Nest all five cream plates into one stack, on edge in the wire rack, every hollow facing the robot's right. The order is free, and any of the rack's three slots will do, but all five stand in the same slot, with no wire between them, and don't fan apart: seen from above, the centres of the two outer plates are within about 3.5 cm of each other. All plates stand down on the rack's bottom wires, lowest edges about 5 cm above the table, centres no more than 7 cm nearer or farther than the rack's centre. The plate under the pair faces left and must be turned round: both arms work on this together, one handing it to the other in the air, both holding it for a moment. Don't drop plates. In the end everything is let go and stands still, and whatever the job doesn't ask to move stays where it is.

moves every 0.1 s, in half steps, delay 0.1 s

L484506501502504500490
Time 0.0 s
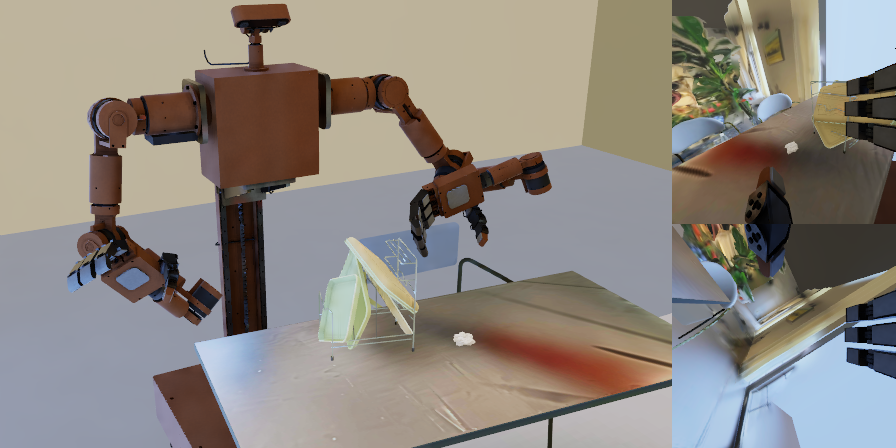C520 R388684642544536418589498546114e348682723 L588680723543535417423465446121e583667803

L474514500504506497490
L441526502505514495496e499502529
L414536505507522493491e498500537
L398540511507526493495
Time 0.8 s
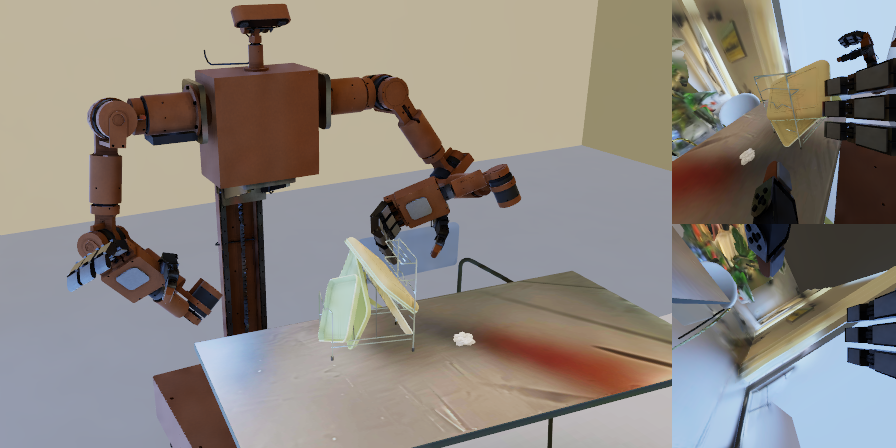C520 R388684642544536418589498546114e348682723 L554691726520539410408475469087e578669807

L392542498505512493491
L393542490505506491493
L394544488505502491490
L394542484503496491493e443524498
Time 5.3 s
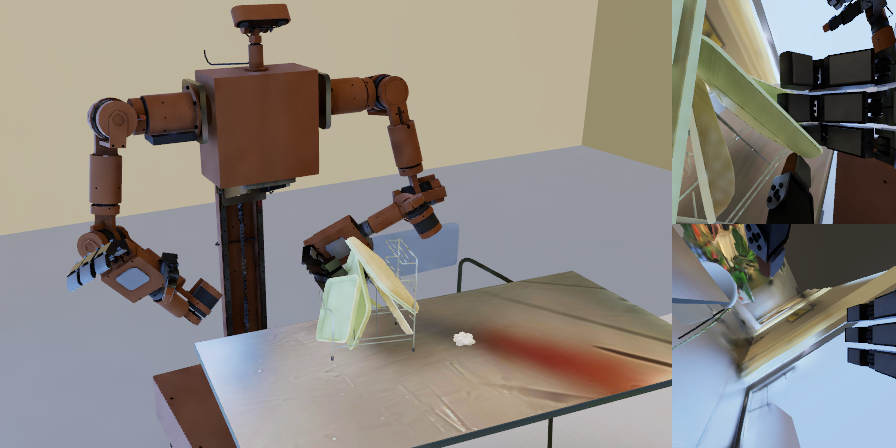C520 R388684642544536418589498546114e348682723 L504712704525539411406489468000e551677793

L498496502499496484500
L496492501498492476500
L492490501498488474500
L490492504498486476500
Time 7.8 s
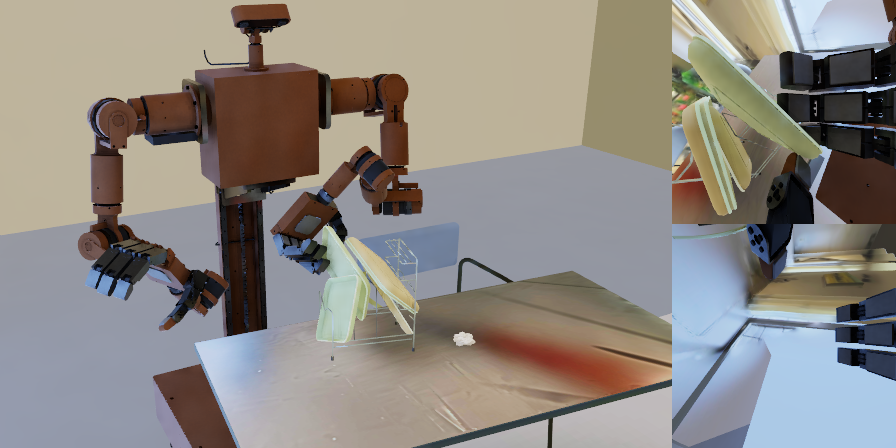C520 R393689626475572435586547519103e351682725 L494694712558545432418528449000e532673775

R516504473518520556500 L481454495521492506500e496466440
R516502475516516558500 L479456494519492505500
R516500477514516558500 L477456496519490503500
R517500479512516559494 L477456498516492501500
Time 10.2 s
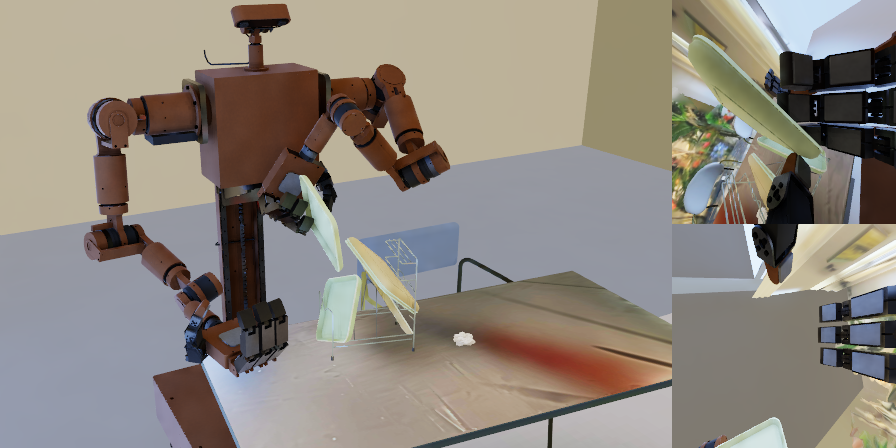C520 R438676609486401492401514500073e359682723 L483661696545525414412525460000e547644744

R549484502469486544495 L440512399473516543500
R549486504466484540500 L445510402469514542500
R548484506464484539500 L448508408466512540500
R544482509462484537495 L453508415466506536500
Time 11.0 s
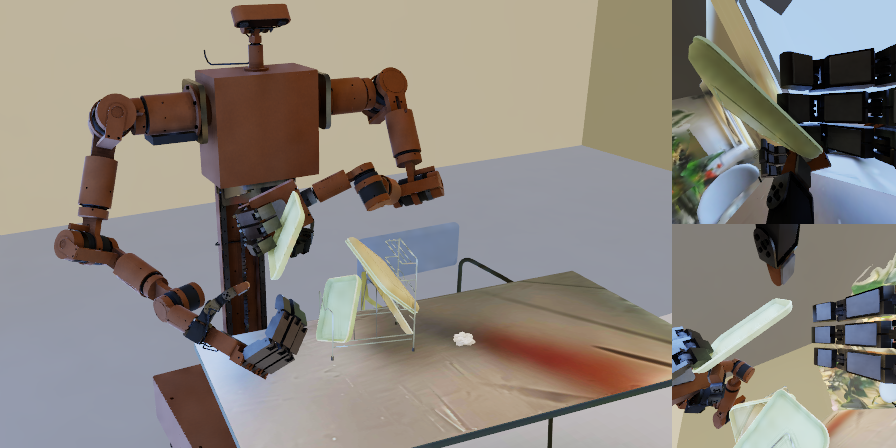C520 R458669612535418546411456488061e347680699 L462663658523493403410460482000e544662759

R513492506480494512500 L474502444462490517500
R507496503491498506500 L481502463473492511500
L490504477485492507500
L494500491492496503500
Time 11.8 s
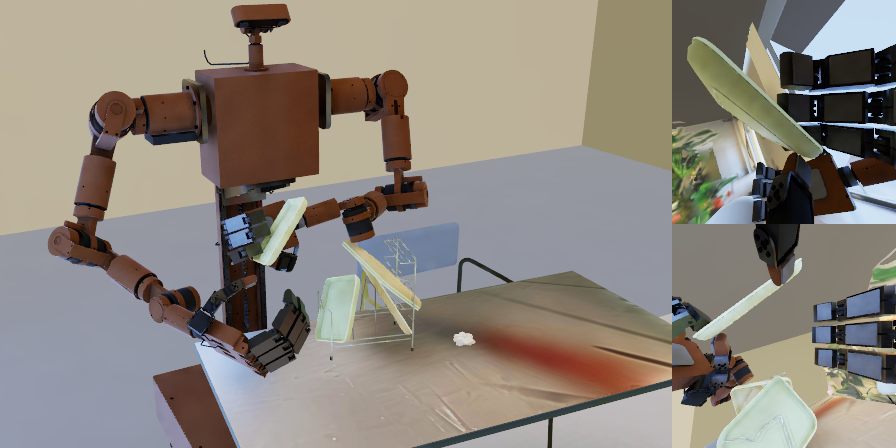C520 R460668613538427557415448490061e345678692 L457661647532472410417446488000e535667765

hold
R501496506
R500490510500498498500
R502476524501498496494
R503468532501498494494
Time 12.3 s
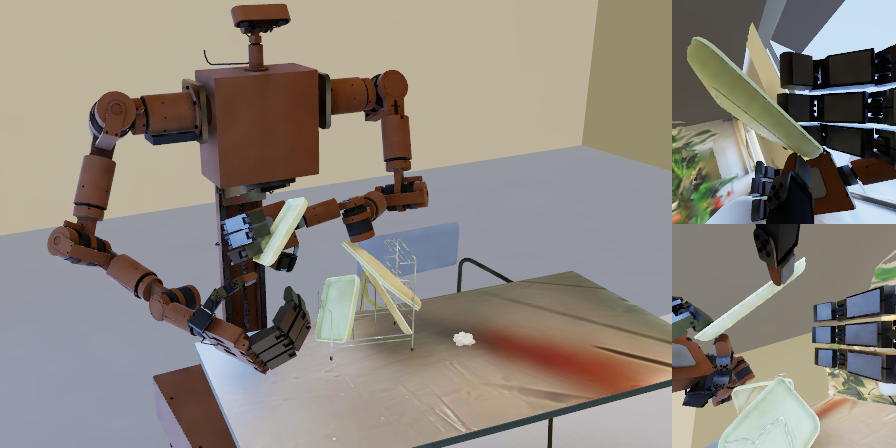C520 R461666615538427557415448490057e344678693 L457661647532472410417446488000e535667765

R506466534501498494500
R505466532501500496500
R513464526502500498496
R518464521502500500495
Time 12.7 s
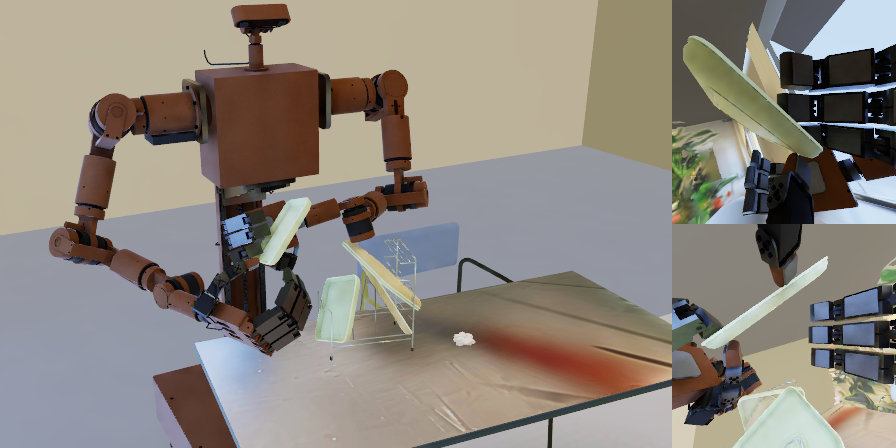C520 R462659621534425557413452489051e344680698 L457661647532472410417446488000e535667765

R521474515500500500494
R524484512500500500491
R517494507500500500496
R511502502500500500495
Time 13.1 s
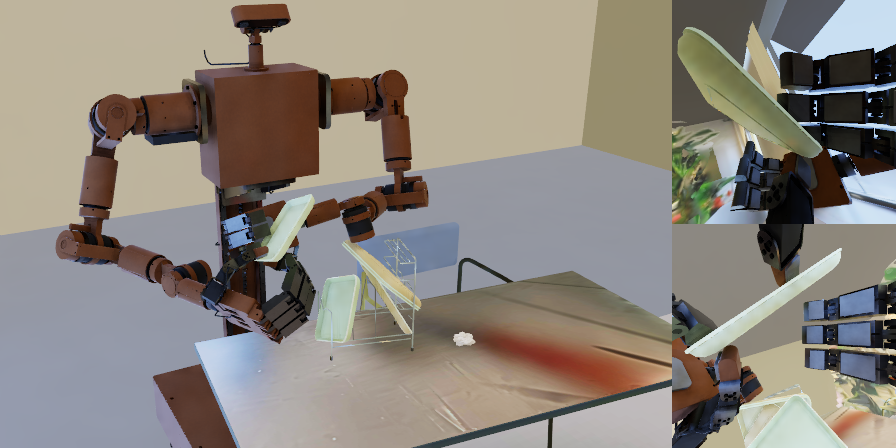C520 R466654625534425557413452488037e348681701 L457661647532472410417445488000e535667765

R506502501500500500470
R502500500500500500465
hold
hold
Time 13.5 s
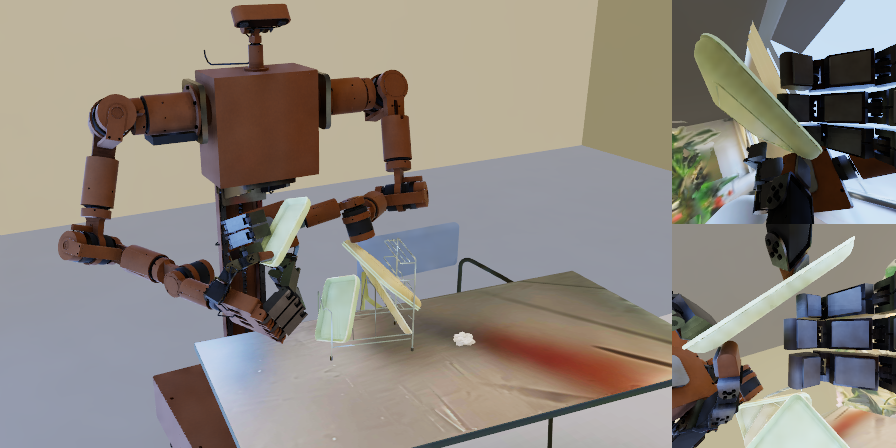C520 R467654625534425557413452489000e349681702 L457661646532472410417445487000e535667765

hold
hold
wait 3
L500500500500500500514
L500500500500500500508
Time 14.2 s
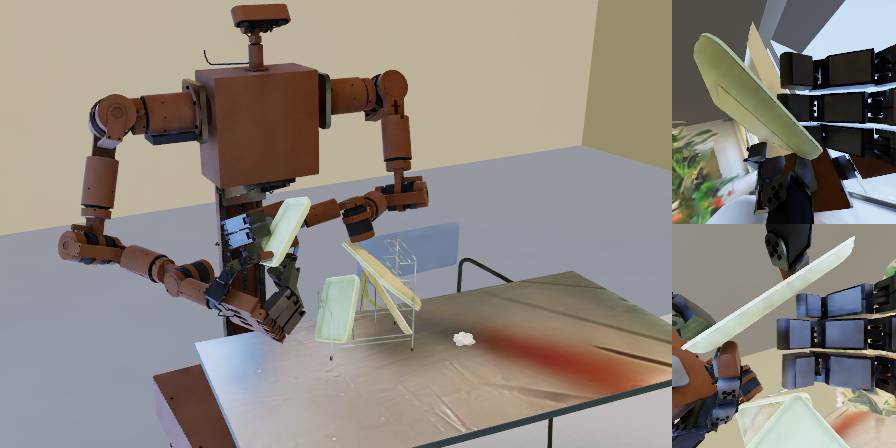C520 R467654625534425557413452489000e349681702 L457661646532471410417445488004e535667765

L500500500500500500514
L500502500500500500513
L499504506500500500521
L498504511500500500516e517500503
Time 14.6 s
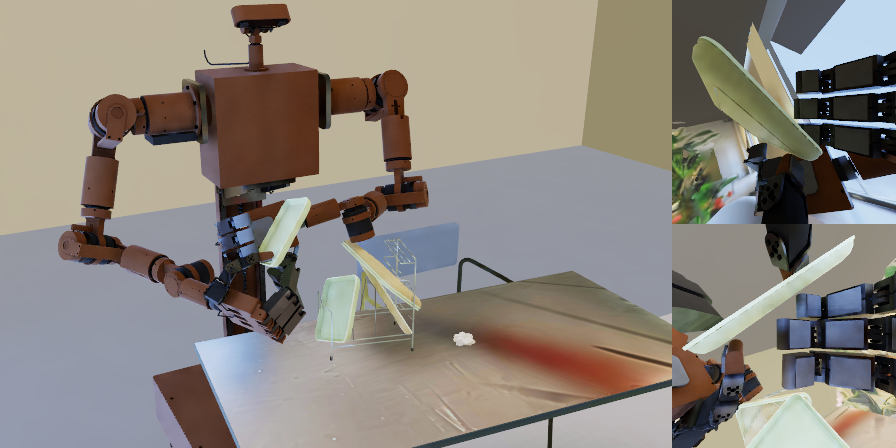C520 R467654625534425557413451489000e349681702 L457661647532471410417445488030e536667765

L491514530500500500514e521510519
L488522547500500500508
L500500500
L500500500500500500500
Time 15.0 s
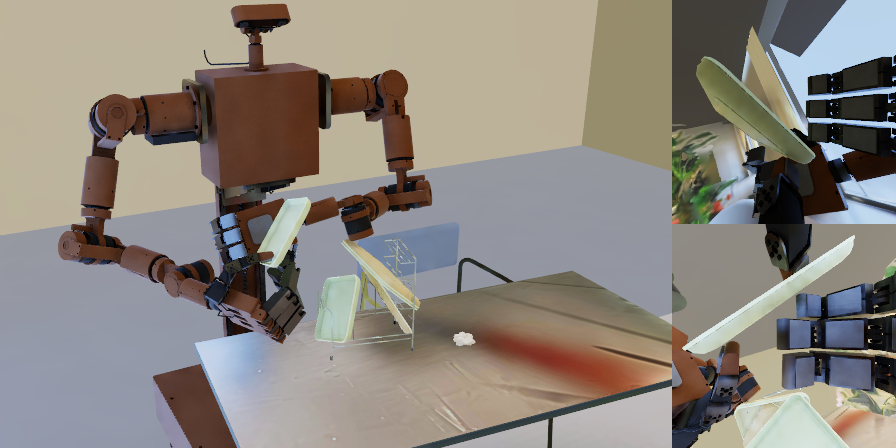C520 R467654625534425557413451489000e349681702 L456660649532470410417445489050e538667765

L497482496
L502484489
L503494491
L501496496
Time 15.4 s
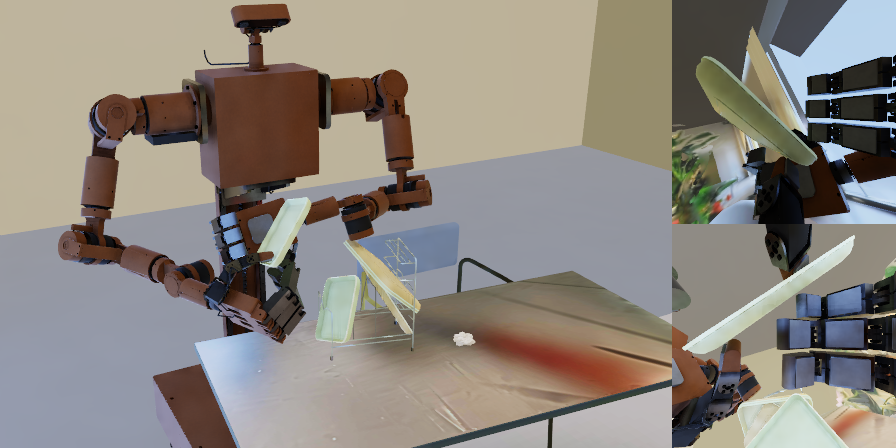C520 R467654625534425557413451489000e349681702 L456659648531470410417445489049e538667765

hold
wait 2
L503496504500500500493
L505494507500500500493
L509486527500500500510
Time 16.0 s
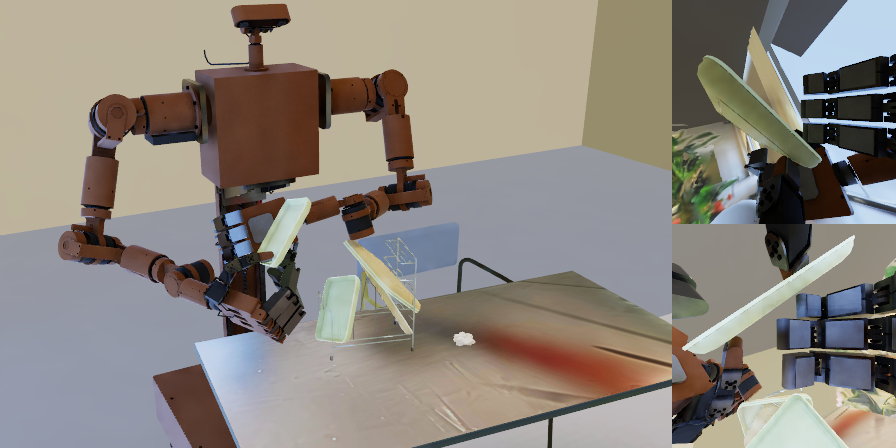C520 R467654625534425557413451488000e349681702 L456658648532470410417445489041e539667765

L514482544500500500507
L511480565
L509482578
L520510580504502497500
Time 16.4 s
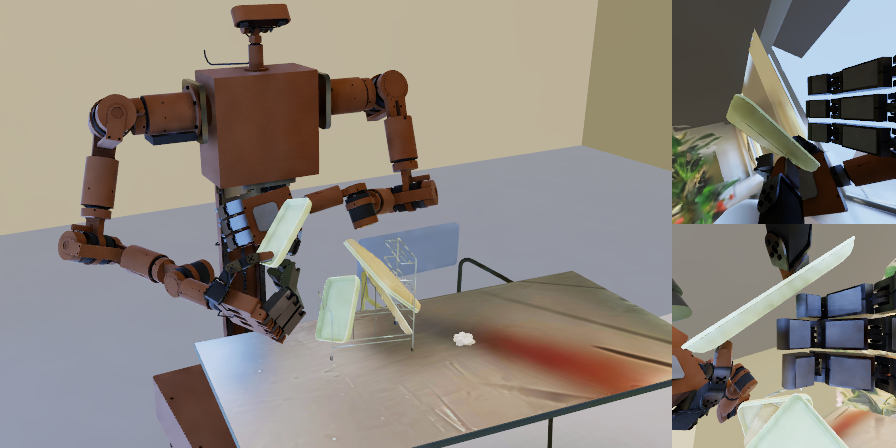C520 R467654625534425557413451489000e349681702 L458654659532470410417445489049e544669771

L534538577508502497500
L545568573514502500500
L547578573516502501500
R483502507497498496500 L549584573519502503495
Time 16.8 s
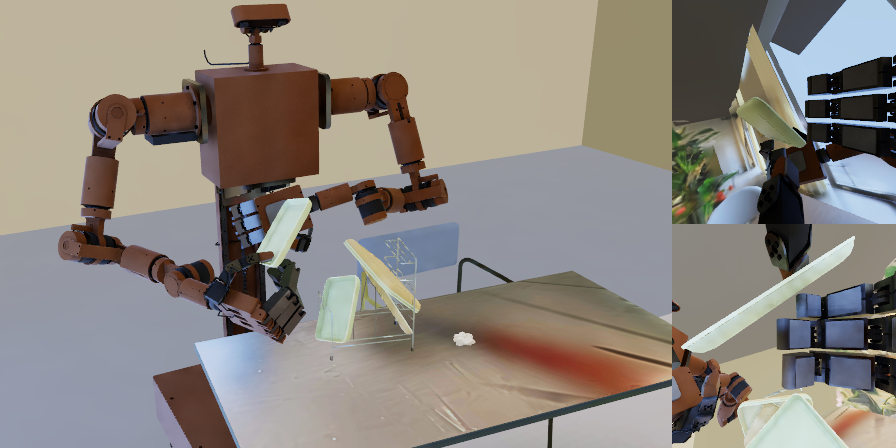C520 R467654625534425557413451489000e348681702 L465662675530476408417446487049e553673784

R466502514495498493500 L549584571521502503495
R427506527483496493500 L547582573521500504500
R397510540472494493500e392472472 L546582577521500504500
R384512544471494495500e381462470 L550582579523498504500
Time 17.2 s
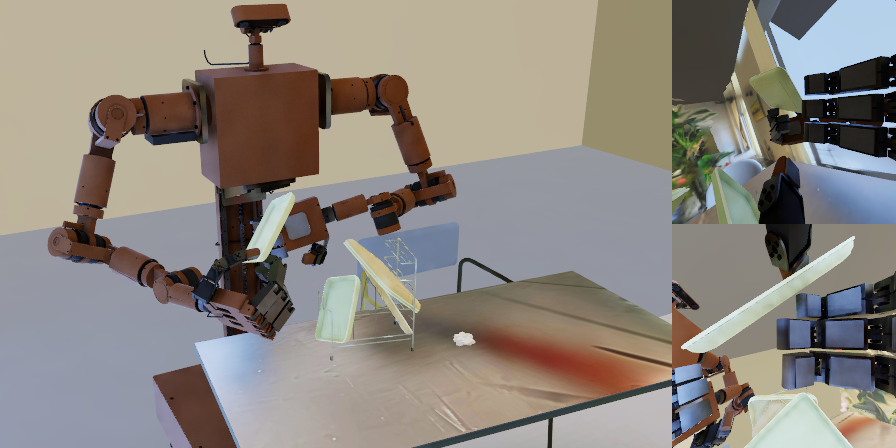C520 R457655630530430565412454491000e340679701 L475680690530490405418446480043e562675800

R381510539477494494500 L554578576523498502500
R414508531481496497500 L559578559518496497495
R445506520487496498500 L566578541513496494495e520488555
R475502510494498499500 L553556523507496495500e510492537
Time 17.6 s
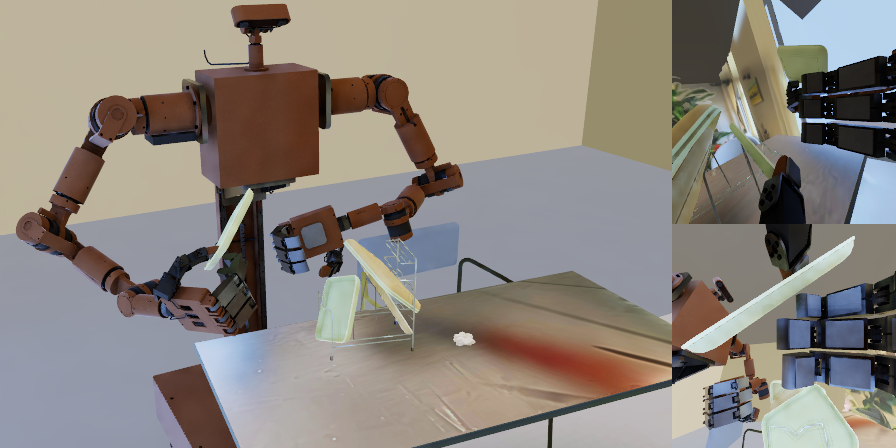C520 R437656637525440576410456495000e321672697 L487695703531502405418450472038e568673814

R494500503 L537536512503496495500
L517518505
L504506501
hold
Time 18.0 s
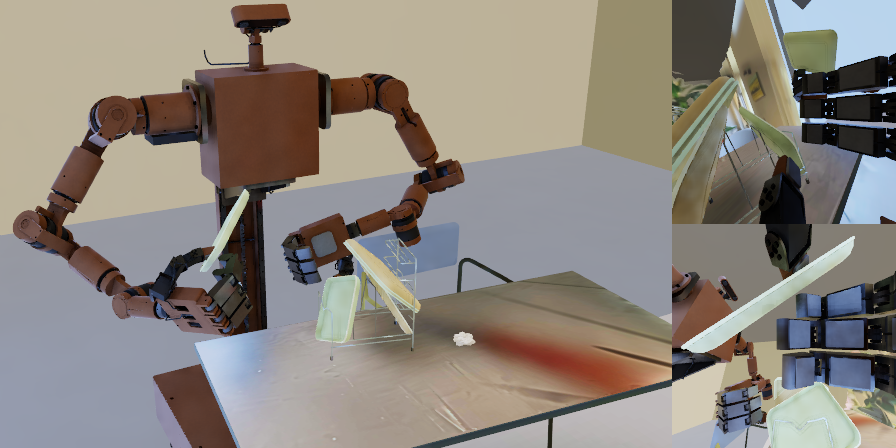C520 R435657638524441577410456495000e319671697 L493702705533504406418453469038e570672819

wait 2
L501502494
L502504487
L505508473502500500500
L507510460
